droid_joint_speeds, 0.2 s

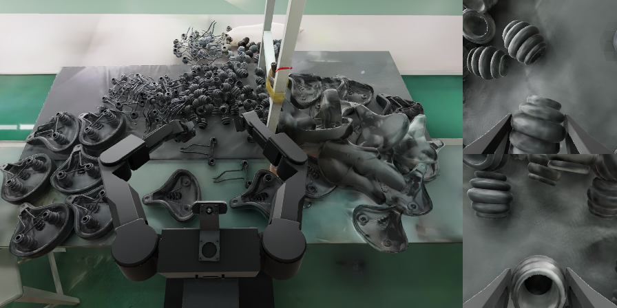R joints -71 16 80 -46 -75 -11 52, 683 -125 67, 46 15 -88, 33 -95 1, 50. L joints 75 -27 -93 60 57 -14 -38, 642 137 66, 52 -24 -82, -79 -51 -35, 47. Camera -151 -47 1166, 51 -2 -86, -1 -100 1

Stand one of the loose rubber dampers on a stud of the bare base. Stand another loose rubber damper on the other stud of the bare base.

[-0.05, 0.17, 0.06, -0.58, 0.05, -0.13, 0.18, 0.70, 0.14, -0.25, 0.04, 0.66, 0.21, 0.21, -0.61, 0.70]
